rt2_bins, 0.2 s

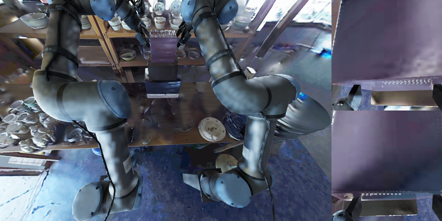R 786 -108 451, 14 54 -83, 99 0 16, 88. L 787 61 451, 17 -57 -80, -98 -1 -20, 88. Camera 81 6 760, 52 -6 -85, -5 -100 3

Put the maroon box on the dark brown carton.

0 127 127 126 128 128 128 0 128 128 126 128 128 128 0
